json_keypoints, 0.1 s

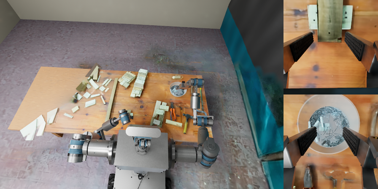R 693 -354 101, 41 1 -91, 4 -100 0, 56. L 365 161 30, 23 0 -97, 0 -100 0, 67. Camera -159 -1 1385, 51 2 -86, 6 -100 1
{"right": {"points": [644.1, -355.7, 210.4, 691.3, -316.6, 100.5, 694.2, -392.2, 100.9]}, "left": {"points": [337.1, 160.3, 146.5, 365.2, 117.4, 29.6, 364.8, 204.3, 29.9]}}

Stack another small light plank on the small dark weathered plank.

{"right": {"points": [642.6, -356.9, 205.3, 688.5, -316.3, 95.1, 692.3, -393.6, 95.4]}, "left": {"points": [338.2, 160.3, 170.2, 366.4, 121.1, 53.4, 366.1, 200.3, 53.6]}}
